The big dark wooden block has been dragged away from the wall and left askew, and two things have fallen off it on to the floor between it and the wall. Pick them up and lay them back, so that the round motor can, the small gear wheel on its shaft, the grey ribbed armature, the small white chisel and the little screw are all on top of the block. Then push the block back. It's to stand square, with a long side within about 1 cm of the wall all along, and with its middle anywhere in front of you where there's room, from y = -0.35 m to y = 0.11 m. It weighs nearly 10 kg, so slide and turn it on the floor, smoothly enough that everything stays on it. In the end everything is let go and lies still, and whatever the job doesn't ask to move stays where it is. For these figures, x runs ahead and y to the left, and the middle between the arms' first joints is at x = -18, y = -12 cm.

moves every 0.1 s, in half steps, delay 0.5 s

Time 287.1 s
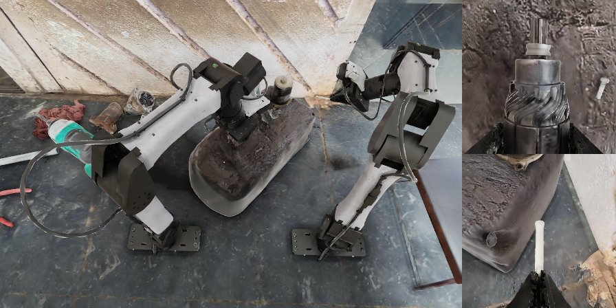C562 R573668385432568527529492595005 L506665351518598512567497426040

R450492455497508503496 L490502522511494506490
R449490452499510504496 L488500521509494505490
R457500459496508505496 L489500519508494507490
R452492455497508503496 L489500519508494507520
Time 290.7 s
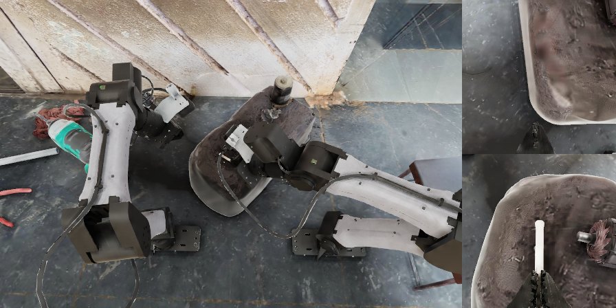C562 R500664332443571542560501580005 L466662348547585524563487423000

R484514522511506506496 L537530486535514462500
R487514519511506504496 L540538483530510458500
R489512519509506503496 L546548472517508453500
R489510519509506503496 L555556465506506447500
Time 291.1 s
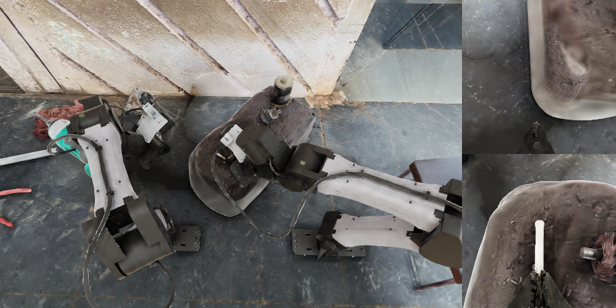C562 R497667334444570544563501578005 L457670342555577533567483428000

R489508517509506503496 L550532478514506456500
R489510517509506503496 L537500498528504470500
R490510516508506501496 L529494502526504475500
R490508516508504501516 L528496499521502476500
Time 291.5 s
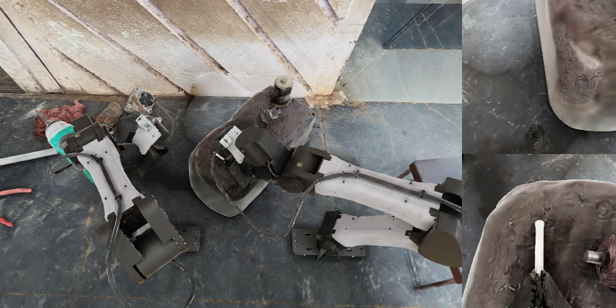C562 R496669335443569545563501578005 L457674342559566546563498422000

R491506514508504503516 L526498499521500476500
R492498510507502505513 L527502497520498475500
R494500504 L526500499520498475500
L521494501516496478500
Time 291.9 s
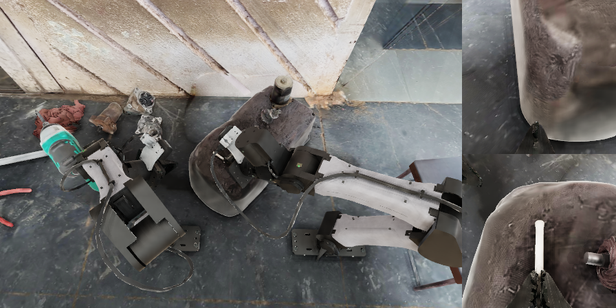C562 R496669335443569545563501578005 L461683338570556544560489420000

L516488502514496479500
L515484501509496480500
L515484501507496481500
L515486499505496480500
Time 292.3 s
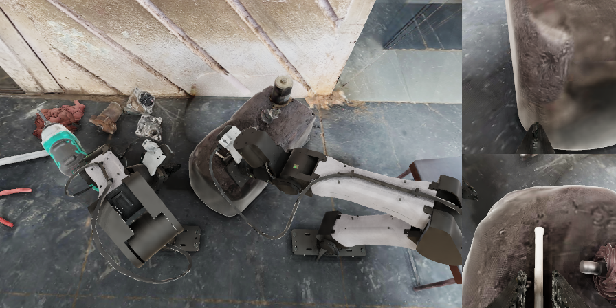C562 R495670337444566549565499576020 L464685338573550547557493418000

L515486499505496480500
L513488498502496482500
L511488500501496485500
L507488498500496489500
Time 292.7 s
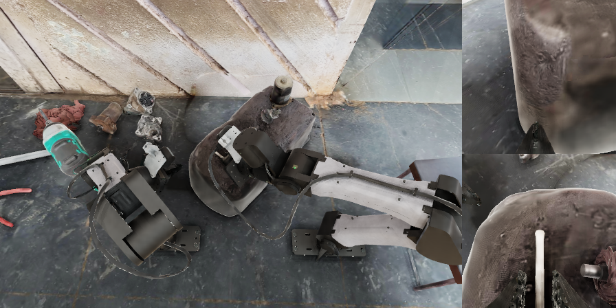C562 R495670337443566549565499576020 L464686338573548548557496418000

L505492498498498493500
L504496495
L504500495
L503502497
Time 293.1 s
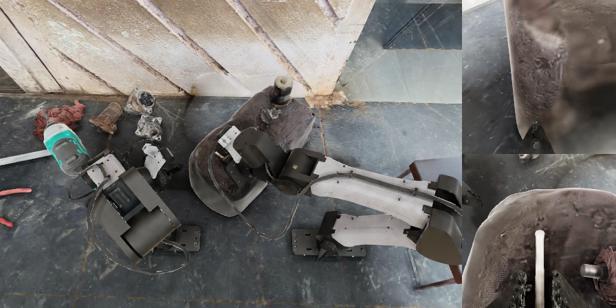C562 R495670337443566549565499576020 L465685338575543550557495418000

hold
hold
hold
R512474490500504500500
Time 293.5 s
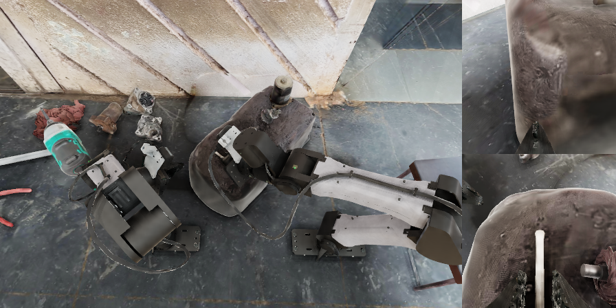C562 R495670337443566549565499576020 L465684338576540551558494419000

R523450478499508502500
R532452469502522507500
R539456467505538515500
R546470472508550520480
R555488477509560522480
R566502483511562523494
R567500484516562527500
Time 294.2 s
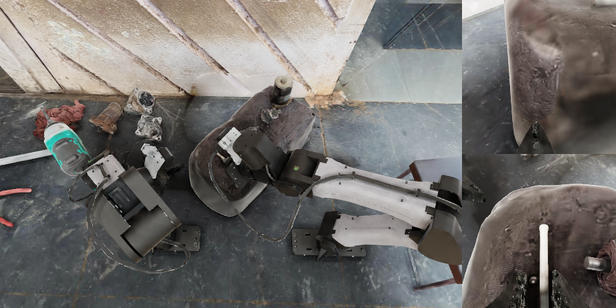C562 R496668334444566549565499576020 L466684338576540551558493419000

R568492488523558532500
R567486490528552535500
R565484496528542534500
R562482499528534529500
